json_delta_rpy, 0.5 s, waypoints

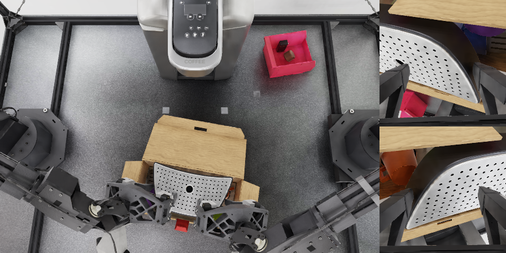R -154 -40 117, 36 36 -86, -3 93 38, 64. L -129 83 118, 23 -47 -85, 31 86 -40, 63. Camera -165 1 815, 27 2 -96, 1 -100 -2

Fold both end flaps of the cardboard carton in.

{"right": {"position": {"x": 18.0, "y": 5.7, "z": -16.1}, "rotation": {"roll": 0.1, "pitch": -1.1, "yaw": -1.0}, "grip": 0.87}, "left": {"position": {"x": 11.1, "y": -2.5, "z": -16.7}, "rotation": {"roll": 0.1, "pitch": -1.3, "yaw": 0.2}, "grip": 0.86}}
